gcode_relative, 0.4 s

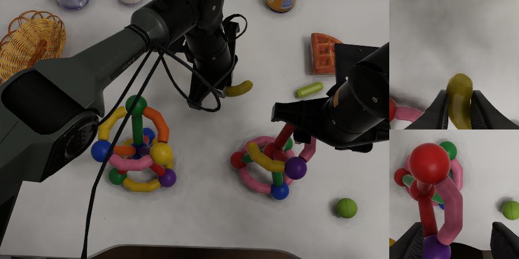R 222 -164 194, 8 6 -100, -13 -99 -7, 50. L 356 -31 77, -11 -21 -97, 91 -40 -1, 16. Camera -2 4 805, 36 1 -93, 2 -100 -1

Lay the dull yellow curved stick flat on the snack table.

T1 G91 G1 X0.0 Y0.0 Z0.0 A0.0 B0.0 C0.0 S50.0
T2 G91 G1 X-12.4 Y1.3 Z-21.8 A1.0 B1.4 C-1.7 S0.7
